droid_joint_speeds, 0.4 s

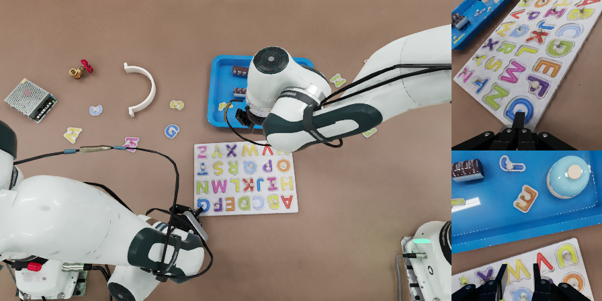R joints 46 21 10 -122 -7 145 76, 315 -40 88, 2 0 -100, -23 -97 0, 35. L joints -105 17 10 -154 107 139 -139, 90 133 22, 62 -36 -70, -74 -57 -36, 0. Camera -110 23 1043, 35 3 -93, 1 -100 -3

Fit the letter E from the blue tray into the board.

[-0.12, 0.12, -0.09, 0.19, 0.05, -0.06, -0.05, 0.61, 0.00, 0.00, 0.00, 0.00, 0.00, 0.00, 0.00, 1.00]
